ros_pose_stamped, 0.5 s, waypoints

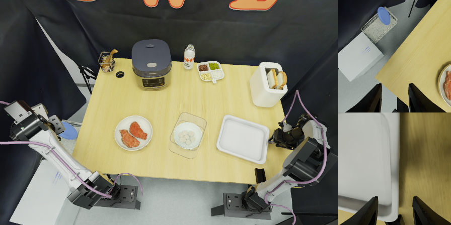R 282 -459 84, 7 24 -97, -28 -93 -25, 39. L 184 528 309, 37 32 -87, 64 -77 -1, 29. Camera -100 49 1009, 49 3 -87, 7 -100 0
right_pose: {position: {x: 0.2823, y: -0.4594, z: 0.0842}, orientation: {x: -0.982, y: 0.143, z: -0.018, w: 0.124}}
right_gripper: {position: 0.0391}
left_pose: {position: {x: 0.1836, y: 0.5285, z: 0.3089}, orientation: {x: -0.909, y: -0.329, z: -0.237, w: 0.091}}
left_gripper: {position: 0.0286}

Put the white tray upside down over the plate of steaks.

right_pose: {position: {x: 0.2822, y: -0.4595, z: 0.0844}, orientation: {x: -0.982, y: 0.143, z: -0.018, w: 0.124}}
right_gripper: {position: 0.0396}
left_pose: {position: {x: 0.1861, y: 0.5314, z: 0.3134}, orientation: {x: -0.907, y: -0.328, z: -0.247, w: 0.096}}
left_gripper: {position: 0.0296}
